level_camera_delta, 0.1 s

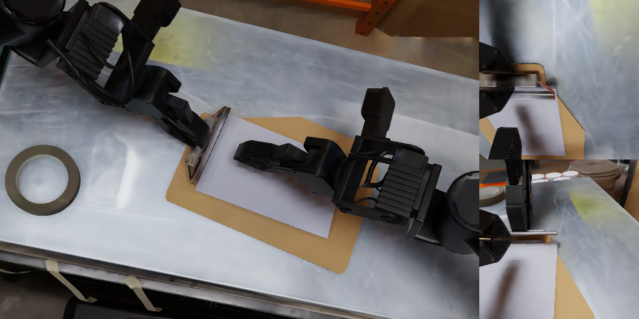R 128 801 215, -71 64 29, 59 76 -25, 0. L 56 834 247, 57 79 -24, 73 -62 -31, 18. Camera 860, 14 96 25, 99 -15 0

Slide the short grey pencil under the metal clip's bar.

R502499500500500500500 L500500500500500500482
